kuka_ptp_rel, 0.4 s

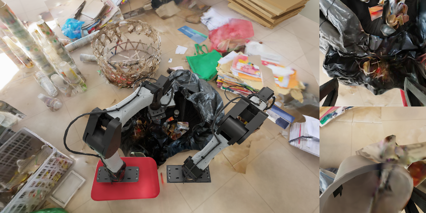R joints -49 117 79 -25 -3 7, 324 -526 287, 35 -31 -89, -80 -59 -11, 77. L joints -34 97 76 -58 -5 38, 298 -14 356, 21 -3 -98, -93 -32 -19, 86. Camera -110 -32 1089, 51 0 -86, -1 -100 0

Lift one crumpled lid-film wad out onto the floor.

R: PTP_REL {A1 -0.86, A2 10.70, A3 11.14, A4 -0.88, A5 -0.16, A6 -0.84}
R: GRIP(71.9)
L: PTP_REL {A1 -4.31, A2 7.96, A3 3.69, A4 1.94, A5 -0.39, A6 3.41}
L: GRIP(78.9)
